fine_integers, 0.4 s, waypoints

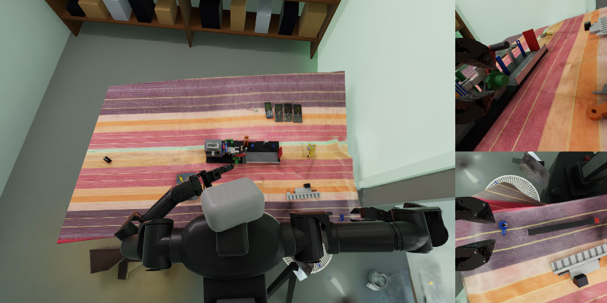R 48 -627 87, 6 27 -96, 97 -23 0, 26. L 351 -12 96, 45 -68 -57, 5 66 -75, 36. Camera 66 0 1286, 30 0 -96, -5 -100 -2
4788,-62741,8702,-23117,-18298,-3200,2633,35059,-1214,9610,-2107,24392,-11232,3596

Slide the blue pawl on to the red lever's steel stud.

5189,-61169,3030,-23294,-18177,-3243,2654,35066,-1213,9585,-2107,24393,-11228,3736
